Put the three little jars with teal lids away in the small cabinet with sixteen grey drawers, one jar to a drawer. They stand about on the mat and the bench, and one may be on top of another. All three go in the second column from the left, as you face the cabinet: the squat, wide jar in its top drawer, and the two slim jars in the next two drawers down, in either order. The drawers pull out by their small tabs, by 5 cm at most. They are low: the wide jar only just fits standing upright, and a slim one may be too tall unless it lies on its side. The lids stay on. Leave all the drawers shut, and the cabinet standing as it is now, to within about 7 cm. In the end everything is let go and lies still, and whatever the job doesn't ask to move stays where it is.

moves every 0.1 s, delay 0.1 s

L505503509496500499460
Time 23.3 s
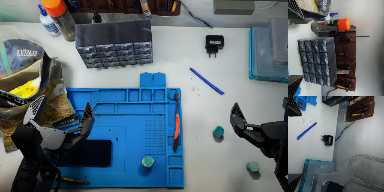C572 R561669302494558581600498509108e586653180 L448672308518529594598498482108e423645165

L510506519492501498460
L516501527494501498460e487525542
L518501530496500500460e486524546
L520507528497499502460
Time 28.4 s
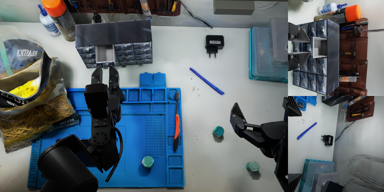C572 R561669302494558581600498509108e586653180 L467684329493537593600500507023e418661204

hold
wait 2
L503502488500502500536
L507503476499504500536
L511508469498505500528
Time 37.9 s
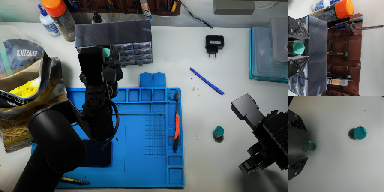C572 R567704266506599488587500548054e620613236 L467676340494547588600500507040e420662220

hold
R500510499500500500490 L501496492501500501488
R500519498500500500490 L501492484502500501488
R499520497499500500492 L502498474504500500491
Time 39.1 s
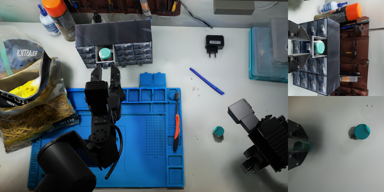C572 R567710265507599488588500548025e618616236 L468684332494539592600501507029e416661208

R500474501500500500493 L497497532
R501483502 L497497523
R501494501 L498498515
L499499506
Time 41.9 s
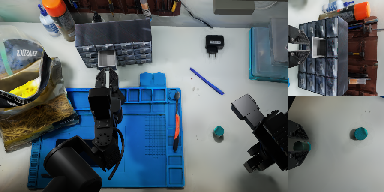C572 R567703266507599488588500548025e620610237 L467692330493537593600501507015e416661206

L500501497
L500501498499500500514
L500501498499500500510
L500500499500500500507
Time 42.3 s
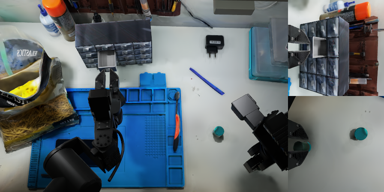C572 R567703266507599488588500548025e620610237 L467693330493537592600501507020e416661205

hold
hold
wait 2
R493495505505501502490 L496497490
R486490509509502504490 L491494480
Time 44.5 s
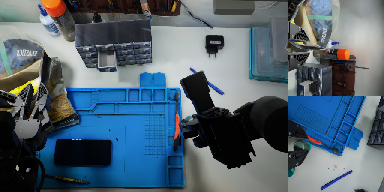C572 R522689294484592535592501540025e609620248 L428666310493538592600500507024e385628181

R469495516508502504490
R469495515507502504490
R469496515507502503490
R469496516507502503490
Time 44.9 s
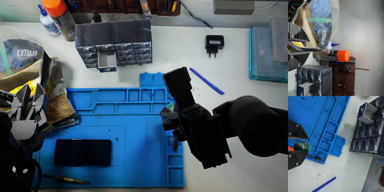C572 R510686301481587546593501537025e602625253 L427666310493538592600501507024e385626180

R469496515507503503490
R470496516507503503490
R469497515507503503490 Le496496503
R470497516508503503490 Le495496504
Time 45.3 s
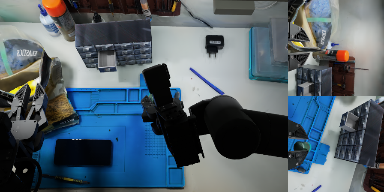C572 R498683309479580557594501533025e593631257 L427665310493537592600500507024e385626180

R468497515508503503490
R469497515508504503490 L499502500
R469497515508504502490
R470498515508504502490
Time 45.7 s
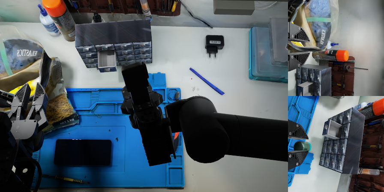C572 R486681316480571568596501528025e582636259 L427665310493538592600500507024e384625181

R469498515508505502490
R472499514507505502490
R481500508504503501490
R486501508504503500490
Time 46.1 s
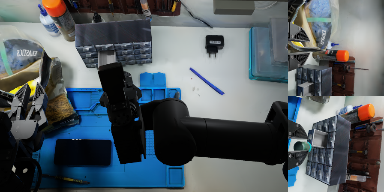C572 R476679322482562576598501522025e570639261 L427665310493538592600500507024e383625181

R486500509505504500490
R485501507505504501490
R489502506504503501490 Le496496504
R492503504 Le495495504
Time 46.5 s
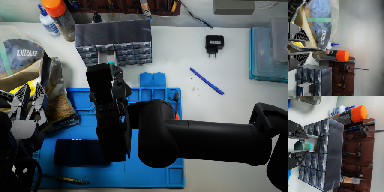C572 R471679326486556582599500517025e563641261 L427665310493537592600500507024e383625181

R493502504502502500490
R494501504503503500490e489508494
R495503503503502500490e490509492
R496504503502502500490
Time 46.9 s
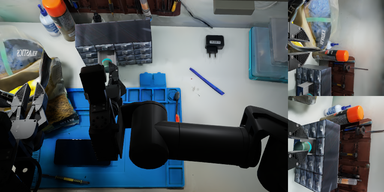C572 R468679328488552584599500514025e559643260 L427665310493537592600500507024e382624182

R496503504502503501490
R496502503
R498503500
hold
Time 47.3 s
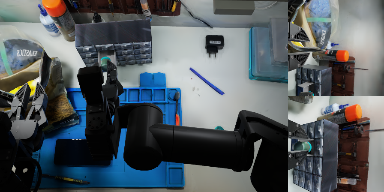C572 R467679330490550586599500512025e556644258 L427665310493538592600500507024e382624182

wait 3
R498504506501500500490
R498508512
R500507508
R500505508502500500490
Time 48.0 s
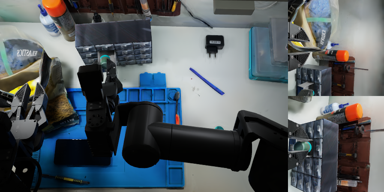C572 R467682332490549586599500512025e555644258 L427665310493538592600500507024e382624182

R498504510503500500490
R500506509503501499490
R499503505
R499504503504500501490
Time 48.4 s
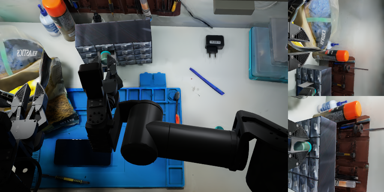C572 R467683336490546588599500511025e554645258 L427665310493538592600500507024e382624182

R499504504507500501490
R500509502507500500490
R500507502506500500490e497510489
R500507500506500500490e497510488
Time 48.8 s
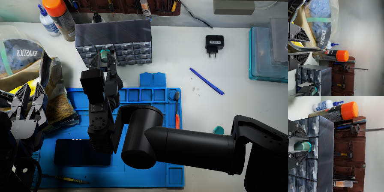C572 R466684338490537592599500511025e553646256 L427665310493538592600500507024e382624182

R501507499506500501490
R501506498504500501514
R500504498501500500510
R499501499500500500508
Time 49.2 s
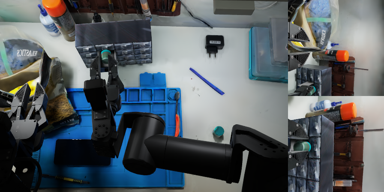C572 R466686338489530595599500511029e552649253 L427665310493538592600500507024e382624182

R500500500
hold
hold
R506494493493498499520
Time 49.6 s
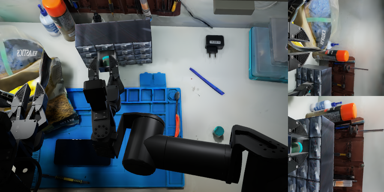C572 R466686338489530595599500511034e553649253 L427665310493538592600500507024e382624182

R512487486487497498520
R522485486486496499516
R527489485487496499506
R533497485487496498500
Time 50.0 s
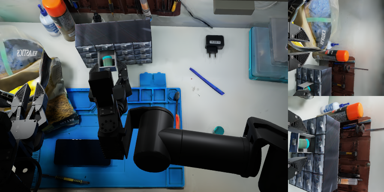C572 R472684331486547587599501516053e562646255 L427665310493538592600500507024e382624182

R531499485488496498500e535495495
R533501487488497498500e532496493 L510507503
R533504485487497498500 L521514507
R534504486488498497500 L528517509
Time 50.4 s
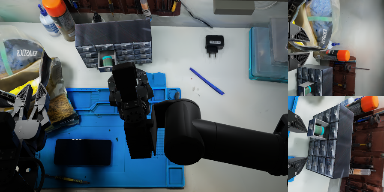C572 R484685324482563575598501522053e576643255 L429667311493538592600501508024e383627184

R534504487489498497500 L529517510
R533504486489498497500 L529518510501501499500
R533504486488498497500 L530517510
R533504487488498497500 L530518509
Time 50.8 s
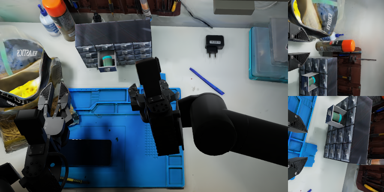C572 R496688317483577562597502525053e587639253 L440675314493537593600501507024e389638190

R534504488488499496500 L530518509
R533504487488499496500 L529518509
R532504487489499496500 L529518509
R534505487488500496500 L529518509
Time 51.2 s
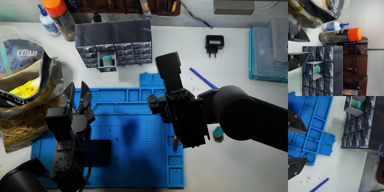C572 R509691311485588546596502527053e595633253 L451683317494537593600501507024e398648194

R534506486488500496500 L530518509
R535505488488500495500 L529517511
R534505487488500495500 L529517512499501499500
R534506487488501495500 L522512514
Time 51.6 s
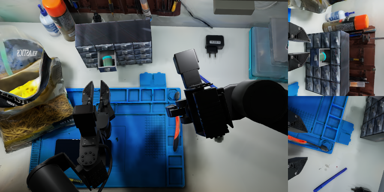C572 R521694304490595528596502528053e601628252 L462690321494538592600500507024e408656198

R534507485487501495500e512480503 L515507516501500500500
R533508485487501495500e511478505 L507502512
R532506489488501495500 L503500505
R521504493492501497500 L501498502
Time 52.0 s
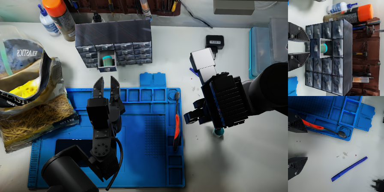C572 R534697297496599510596502527053e605622253 L467694325494538592600500506024e413659202

R517505494494501497500 L501498501
R516506492493501497500 L501498501
R516506493493501497500e502485507 L501498501
R513504495494501498500e502483508 L501498501
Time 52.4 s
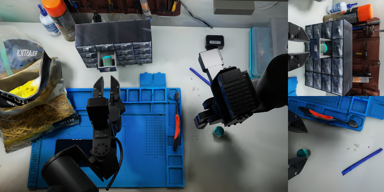C572 R540700293499600499597501525053e605619253 L467693325494537593600500506024e413659202

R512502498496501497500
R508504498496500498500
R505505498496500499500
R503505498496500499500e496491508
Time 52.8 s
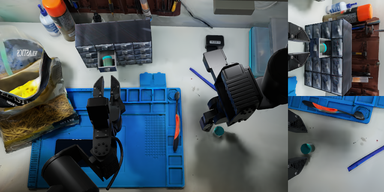C572 R544701292502600493597500524053e605615256 L467693325494537593600500506024e413659202

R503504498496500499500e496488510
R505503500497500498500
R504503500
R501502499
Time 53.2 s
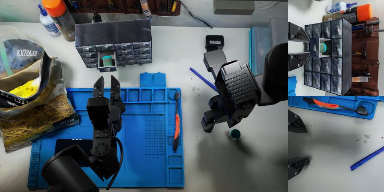C572 R545703291503599488597500524053e604613258 L467693325494537593600500506024e413659202

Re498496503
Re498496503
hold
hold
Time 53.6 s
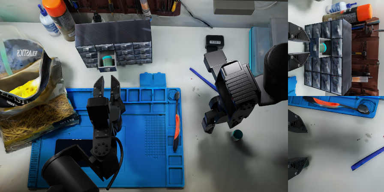C572 R546704291503599487597500524053e604612259 L467693325494537593600500506024e413659203

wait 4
R509499498499500500500 L499500508500500500506
R519498496 L499499515499500500506
R528499494 L498499524499500501505
R531500493 L498499528
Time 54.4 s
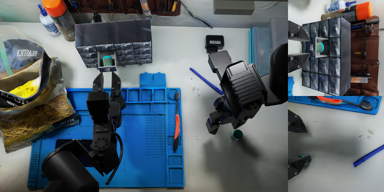C572 R550703290503599487597500524053e606611257 L467693329494538592600500506028e415660205

R524509494 L497499531
R516518495 L496499533
R508520496 L497499525
R504517497 L497499517
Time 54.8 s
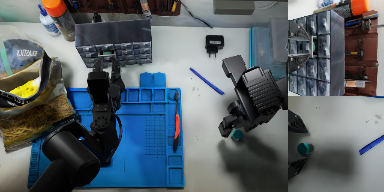C572 R558707288503599487597500524053e609611253 L467692341494538592600501506030e417662213

R501510499499500500483 L499502507
R500504499499500500483 L499501503
R501501499500500500467 L499505496
R501501499500500500476 L500509492
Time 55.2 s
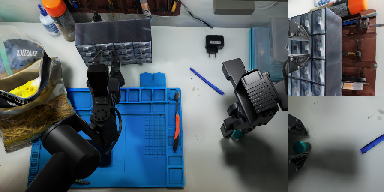C572 R558711288503599487597500524038e609612253 L466692344494538593600501506030e418662216

R501495499500500500484 L500519491
R501489499500500500491 L500526494
R501479500500500500491 L499524499
R501473501500500500491 L500518504
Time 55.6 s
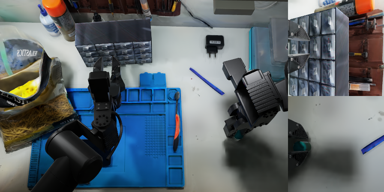C572 R558708288503599486597500524027e609611253 L466698342494537593600501506030e419662214

R501482502 L500510504500499500492
R501494501 L500504502500499500492
L500503499500500500481
L499502499500500500485
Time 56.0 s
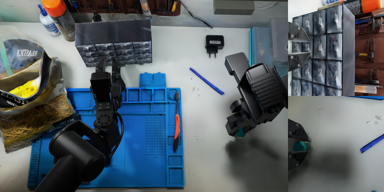C572 R558702288503599487597500525027e611609253 L466701343494537593600501507022e421663215

L500502491500500500490
L501503482499500500495
L501503478499500500495
Re500494502 L501503480500500500495
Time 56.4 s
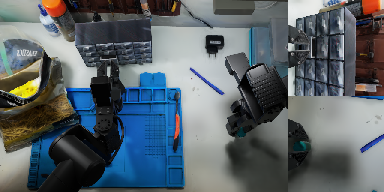C572 R558702288503599487597500525027e611609253 L467701339494537593600500507015e420662212

Re500494502 L501503484500500500505
R501499502 L500503487
L500503489
L500503490
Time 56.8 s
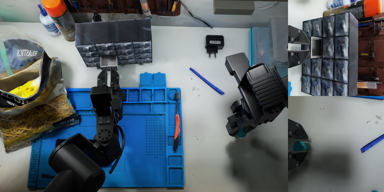C572 R558702288503599487597500525027e611608253 L467701334493537593600500507015e419662208

L500503491
L500504491
L500504491
L500503493
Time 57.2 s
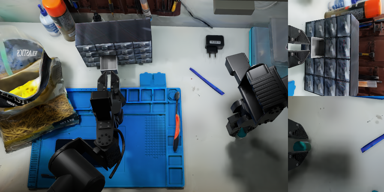C572 R558702288504599486597500525027e611608253 L467701332494537593600500507015e418661206

L500503495
L500503496
L500503497499501501514
L500503497499501501510
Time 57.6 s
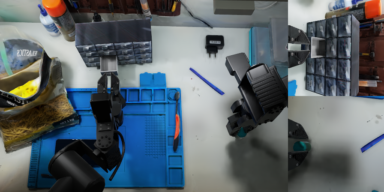C572 R558702288503599487597500525027e611607253 L467701330494537593600500507016e418661205

L500503498499500500507
L500502498
hold
hold
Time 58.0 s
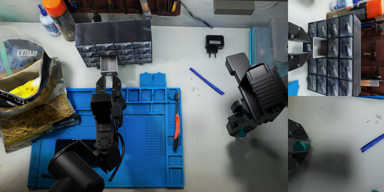C572 R558702288503599487597500525027e611607253 L467702330494538592600501507024e417661205

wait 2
R492495504506499502490 L496495491
R484489508511498503490 L492491482
R474487509513497505490 L483486481
R469489511512497505490 L478482484
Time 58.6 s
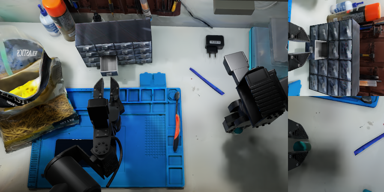C572 R554700291501600497597500526027e612607251 L465699325494538592600500507024e414659202

R467491511511497504490 L474478489
R466492512511497504490 L474478490
R464493510510497504490 L474477491
R465494510510497504490 L474477492
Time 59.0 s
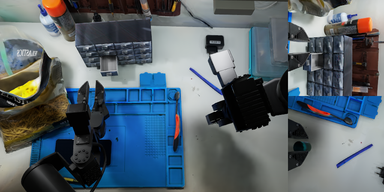C572 R542696297496599514596500529027e612609252 L456691321494538592600500507024e404653197

R465494511510498504490 L473478492
R465495511510498504490e490517504 L473478492
R465495511510498504490e488519504 L474477492
R464496509510499504490 L474476492
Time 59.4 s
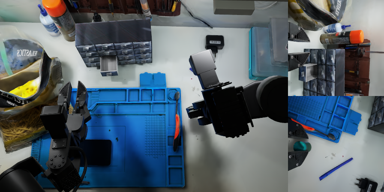C572 R528694303490595529595500531027e608613254 L446682317494538592600500507024e395645193

R464496509510499504490 L473477491e482475485
R464497509509499504490 L473478491e483474483
R465498509509500504490 L474478490
R465498509510500503490 L474477491
